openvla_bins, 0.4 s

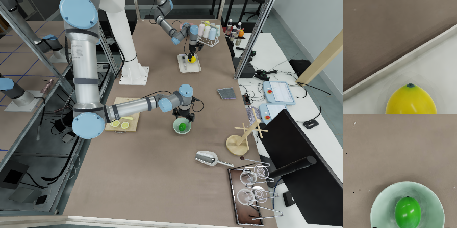R 83 45 1043, 3 56 83, 91 32 -25, 88. L 215 -585 1559, 3 56 83, -45 75 -49, 88. Camera 1009, -3 -56 -83

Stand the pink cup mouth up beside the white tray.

128 128 128 128 128 128 255 127 117 113 128 128 128 254
